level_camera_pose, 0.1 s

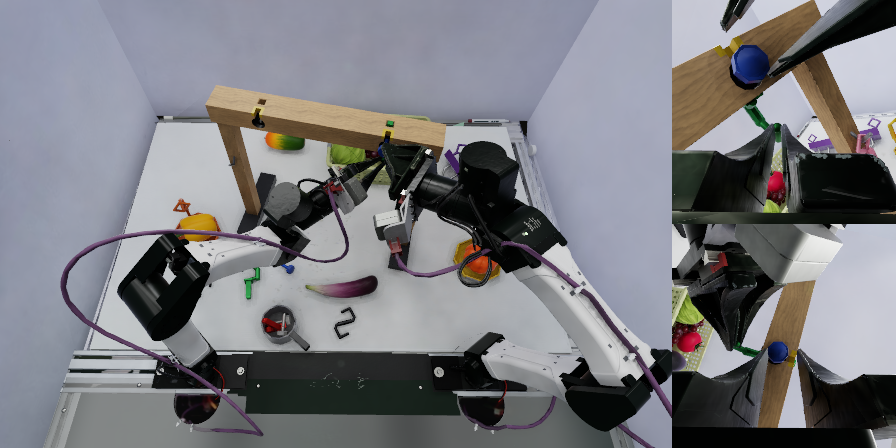R 95 537 449, -80 24 55, -27 -96 3, 31. L 95 604 497, 83 -41 38, 56 52 -65, 9. Camera 944, 1 86 51, 100 -1 0
R524634362420524555473404503031 L524651374583459538556552435009

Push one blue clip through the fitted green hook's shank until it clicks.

R523636360417526549474404507030 L524651374583459538556552435000
